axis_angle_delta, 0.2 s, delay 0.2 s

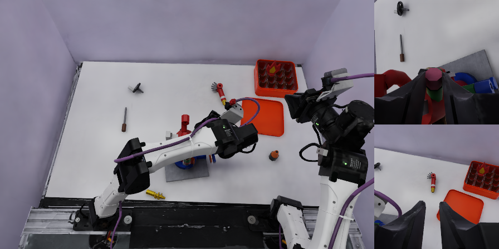R 261 -282 402, 95 30 -12, 30 -95 -8, 17. L 277 -38 204, 85 23 -48, -11 -80 -59, 20. Camera -166 15 965, 51 0 -86, 0 -100 0

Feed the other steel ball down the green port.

right position: 0.0 0.0 0.0; rotation: -0.75 -0.51 -0.43 0.1; gripper: 1.7
left position: 0.0 0.3 0.0; rotation: -0.74 0.06 0.67 3.3; gripper: 0.0
